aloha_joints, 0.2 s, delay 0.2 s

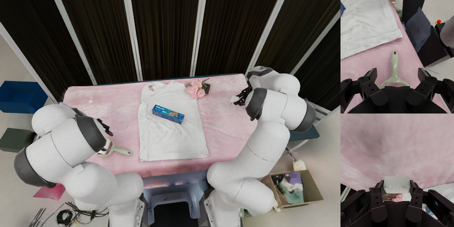R joints -33 29 7 -111 43 132 12, 599 -437 111, 27 48 -83, -90 44 -4, 49. L joints 11 -7 22 -151 -22 118 107, 304 353 147, -14 -53 -84, -97 26 0, 85. Camera -185 11 1142, 56 -1 -83, -3 -100 -1
[0.189, -0.115, 0.387, -2.630, -0.381, 2.051, 1.868, 1.00, -0.577, 0.503, 0.128, -1.932, 0.743, 2.307, 0.216, 0.58]

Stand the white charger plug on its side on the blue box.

[0.189, -0.115, 0.387, -2.631, -0.381, 2.052, 1.868, 1.00, -0.262, 0.312, 0.084, -2.114, 0.247, 2.380, 0.462, 0.11]
